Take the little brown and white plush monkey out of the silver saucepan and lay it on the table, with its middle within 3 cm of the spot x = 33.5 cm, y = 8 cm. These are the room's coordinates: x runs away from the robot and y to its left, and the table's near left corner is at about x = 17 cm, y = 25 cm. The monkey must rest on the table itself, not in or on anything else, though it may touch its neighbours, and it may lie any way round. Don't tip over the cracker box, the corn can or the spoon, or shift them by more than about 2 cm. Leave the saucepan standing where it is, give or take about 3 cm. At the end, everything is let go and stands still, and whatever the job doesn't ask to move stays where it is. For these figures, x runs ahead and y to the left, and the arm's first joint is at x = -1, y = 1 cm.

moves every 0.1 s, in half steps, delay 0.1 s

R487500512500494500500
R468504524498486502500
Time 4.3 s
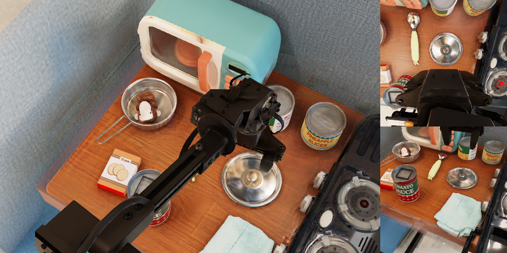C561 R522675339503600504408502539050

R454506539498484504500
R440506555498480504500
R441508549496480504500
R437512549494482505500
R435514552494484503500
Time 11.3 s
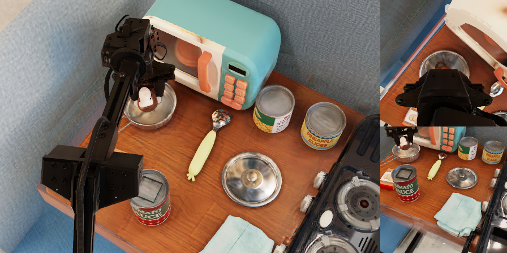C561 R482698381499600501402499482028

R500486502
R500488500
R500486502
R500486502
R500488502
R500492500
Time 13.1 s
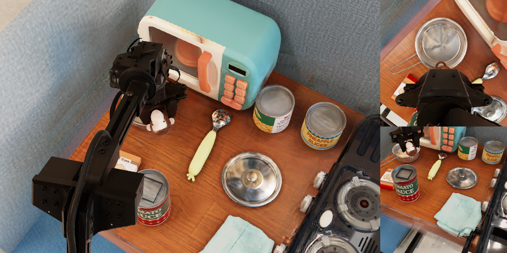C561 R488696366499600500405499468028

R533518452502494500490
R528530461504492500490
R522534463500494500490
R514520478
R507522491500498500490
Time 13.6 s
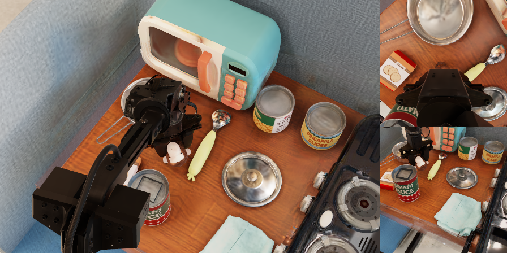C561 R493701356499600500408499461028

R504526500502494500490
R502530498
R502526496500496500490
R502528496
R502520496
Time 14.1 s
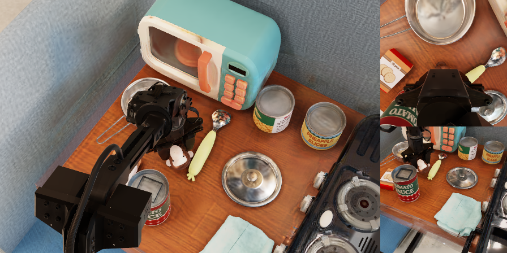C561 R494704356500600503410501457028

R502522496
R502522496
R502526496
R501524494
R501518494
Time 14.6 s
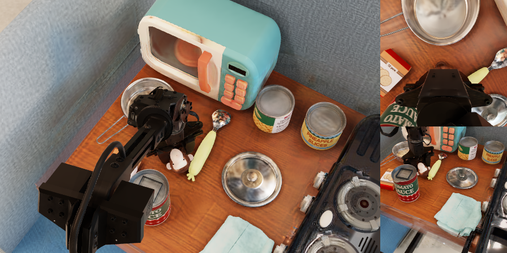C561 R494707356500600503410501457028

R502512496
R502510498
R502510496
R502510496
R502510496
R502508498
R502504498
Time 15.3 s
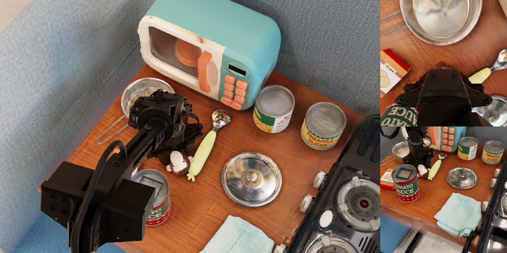C561 R494708356500600503410501457028

hold
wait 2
R500500500500498500518
R500502500500498500518
R500502500500500500514
hold
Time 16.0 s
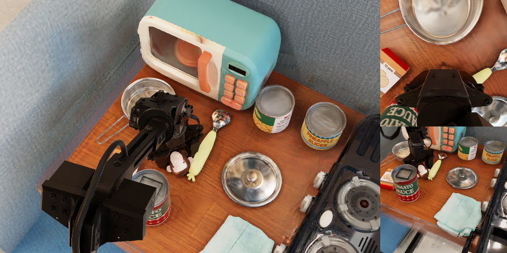C561 R494709356500600502410501456044

R500488502
R503478506
R501458506
R500442504
R503430508
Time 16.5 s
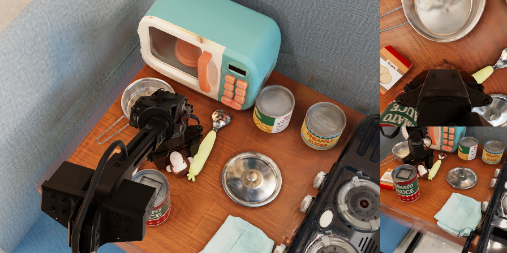C561 R494707355499600499410498456044

R503426508
R501442506
R503454506
R500474504
R500484504
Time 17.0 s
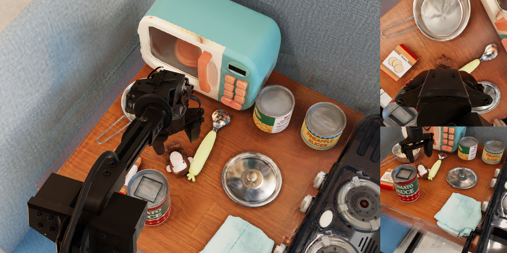C561 R494695356499600500410499457044

R500490502
R500492502
R500492502
R500492500
R500492502
R500496502
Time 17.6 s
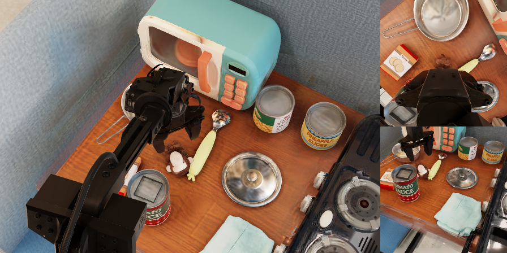C561 R494694356499600501410500457044

hold
hold
hold
hold
hold
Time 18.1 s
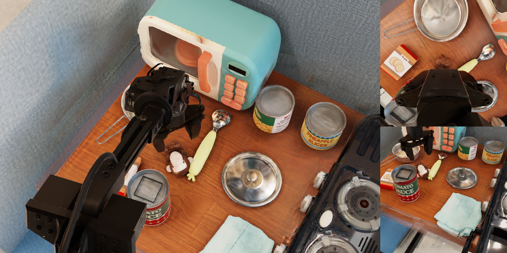C561 R494693356499600501410500457044

hold
hold
hold
hold
hold
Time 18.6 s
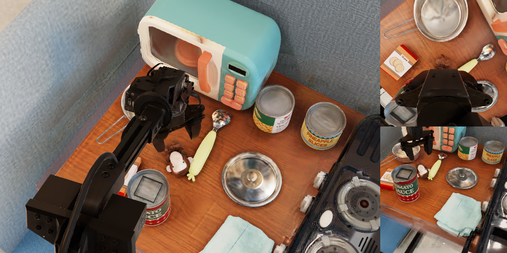C561 R494693356499600501410500457044

hold
hold
hold
hold
hold
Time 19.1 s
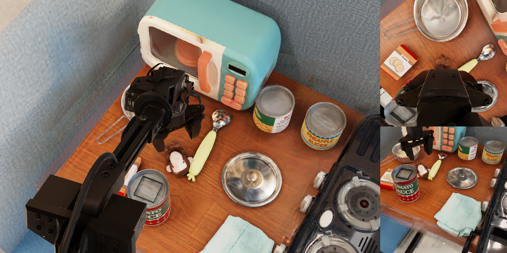C561 R494693356499600501410500457044

done
